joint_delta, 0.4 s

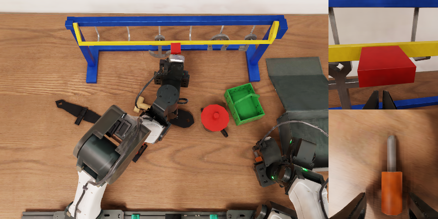R joints -20 61 15 -29 -13 -38, 164 -278 18, 30 10 -95, 32 -95 0, 41. L joints -38 123 55 71 -30 1, 475 -1 170, 99 -12 3, -12 -99 1, 4. Camera 42 35 898, 34 -1 -94, 0 -100 0

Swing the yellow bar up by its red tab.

R505392579358507518521 L518509564450521501499
